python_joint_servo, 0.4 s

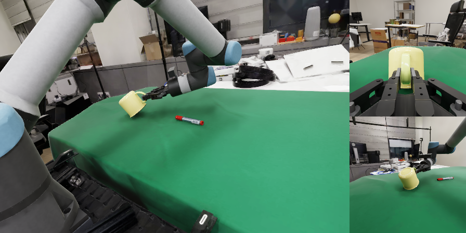R joints -190 -39 78 -52 -43 -170, 543 223 84, -52 84 -16, 85 53 0, 15. Camera -12 -392 314, 70 60 -39, 59 -79 -17
arm.servo_j([-3.318, -0.687, 1.355, -0.903, -0.749, -2.966])
arm.gripper.move(0.015)

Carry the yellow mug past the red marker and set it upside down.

arm.servo_j([-3.336, -0.635, 1.324, -0.918, -0.766, -2.972])
arm.gripper.move(0.000)
